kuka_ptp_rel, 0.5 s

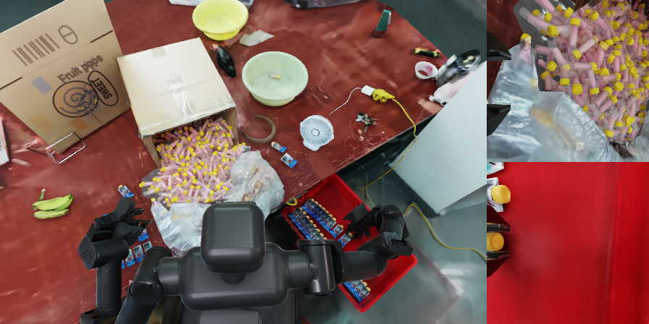R joints -9 -56 20 -38 -117 68 -35, 228 -549 -157, -12 20 -97, -80 -59 -2, 20. L joints 41 28 43 -146 -7 49 -82, 269 361 123, 46 -47 -76, -74 -67 -4, 49. Camera -114 -24 1282, 47 -1 -88, -4 -100 -1

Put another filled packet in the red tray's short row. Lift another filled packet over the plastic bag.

R: PTP_REL {A1 -1.01, A2 0.47, A3 0.96, A4 1.10, A5 1.44, A6 -0.27, A7 1.30}
R: GRIP(30.7)
L: PTP_REL {A1 -0.23, A2 -10.82, A3 10.99, A4 6.42, A5 -3.13, A6 7.97, A7 6.76}
L: GRIP(49.9)
